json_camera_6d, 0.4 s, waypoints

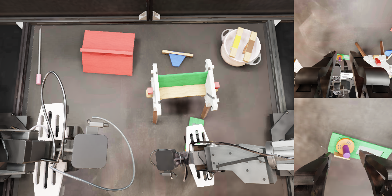R 137 163 643, 1 20 98, -15 -97 20, 48. L -135 102 452, 31 19 93, -1 -98 20, 21. Camera 705, -1 -20 -98
{"right": {"position": [0.137, 0.163, 0.643], "rotation": [-0.989, 0.145, -0.022, -0.146, -0.969, 0.200], "gripper": 0.048}, "left": {"position": [-0.135, 0.102, 0.452], "rotation": [-0.949, 0.072, 0.306, -0.009, -0.979, 0.203], "gripper": 0.021}}

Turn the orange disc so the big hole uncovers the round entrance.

{"right": {"position": [0.136, 0.164, 0.655], "rotation": [-0.983, 0.179, -0.030, -0.182, -0.963, 0.199], "gripper": 0.047}, "left": {"position": [-0.135, 0.102, 0.452], "rotation": [-0.950, 0.072, 0.304, -0.009, -0.979, 0.202], "gripper": 0.022}}
